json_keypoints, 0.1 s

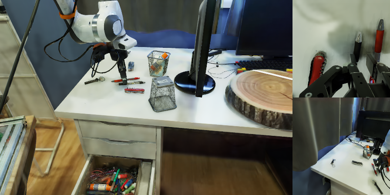R 443 488 24, 11 -1 -99, 10 100 0, 25. Camera 332 -324 478, 21 80 -56, 96 -27 -2
{"arm": {"points": [429.8, 488.9, 143.4, 441.0, 465.8, 24.0, 445.3, 510.4, 24.2]}}

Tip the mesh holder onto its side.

{"arm": {"points": [431.4, 486.4, 181.8, 441.8, 460.9, 62.8, 447.8, 505.6, 62.3]}}
